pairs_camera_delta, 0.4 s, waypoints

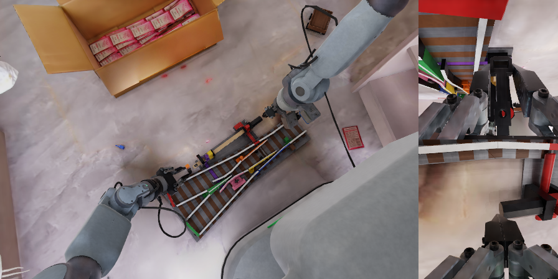R 196 -85 1081, -25 20 95, -78 54 -32, 0. L -76 110 1042, 57 -22 79, -59 -78 20, 22. Camera 1089, 0 -25 -97

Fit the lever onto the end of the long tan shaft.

R: position x=-1 y=+2 z=+12 | L: position x=+0 y=+0 z=+0 rotation rx=-0.1 ry=+0.0 rz=+0.0 grip=-22
